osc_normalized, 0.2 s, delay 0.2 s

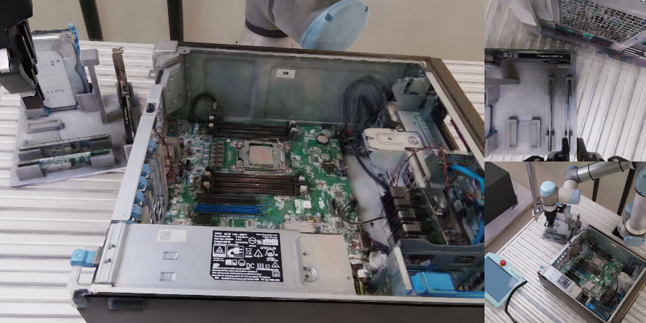R 334 -366 152, 0 0 -100, 97 24 0, 12. Camera 759 -129 472, -69 9 -72, 6 100 7

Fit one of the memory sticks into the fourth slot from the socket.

[-0.001, 0.003, -0.014, 0.000, 0.000, 0.000, 0.72]
